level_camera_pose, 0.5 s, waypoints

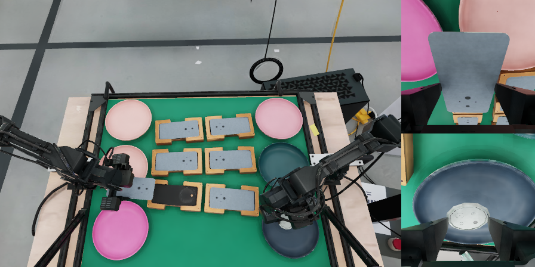R 277 926 108, 10 91 -40, 97 0 23, 53. L -266 887 212, 42 91 -4, 7 1 100, 73. Camera 989, -2 91 42, 100 2 0
R569732277510591460597500523053 L433722303542591496507501600073

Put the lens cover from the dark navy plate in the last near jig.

R533728279488593465595500467013 L433722303541591496507501600033
